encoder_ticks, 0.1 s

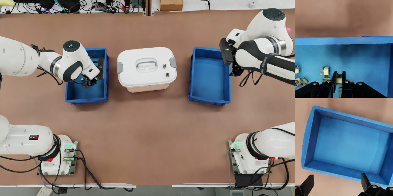R joints 12 -25 7 -150 4 126 -79, 373 -393 239, 1 0 -100, 99 11 1, 90. L joints 0 5 -24 -152 8 156 56, 385 352 63, 0 1 -100, -100 -4 0, 14. Camera -87 23 1040, 35 0 -94, 0 -100 -1
2186,1764,2127,346,2095,3478,1147,90,2043,2102,1777,320,2142,3825,2691,14

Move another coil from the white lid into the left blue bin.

2186,1764,2127,346,2095,3478,1147,90,2041,2148,1796,313,2189,3876,2649,0
